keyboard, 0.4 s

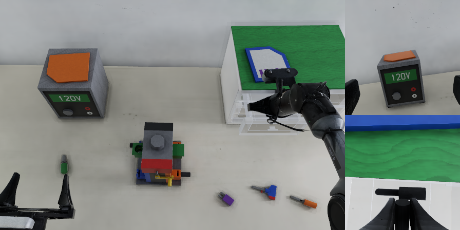R 282 678 420, -2 91 42, 100 0 5, 14. L -291 603 187, 0 -6 100, 99 12 0, 99. Camera 865, 0 86 51, 100 0 0

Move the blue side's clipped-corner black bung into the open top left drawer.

R> a1 s1 x14
